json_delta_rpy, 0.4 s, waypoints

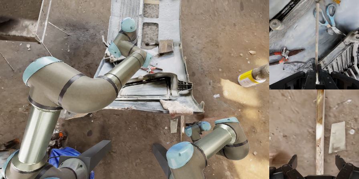R 275 -593 210, -1 0 -100, 0 100 0, 87. L 751 26 778, 2 -6 -100, 44 89 -5, 6. Camera 286 -15 1715, 21 1 -98, 7 -100 0

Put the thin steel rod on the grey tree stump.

{"right": {"position": {"x": 0.1, "y": 0.1, "z": 0.1}, "grip": 1.00}, "left": {"position": {"x": -5.6, "y": 127.8, "z": 91.4}, "rotation": {"roll": -8.0, "pitch": -2.0, "yaw": 1.4}, "grip": 0.00}}
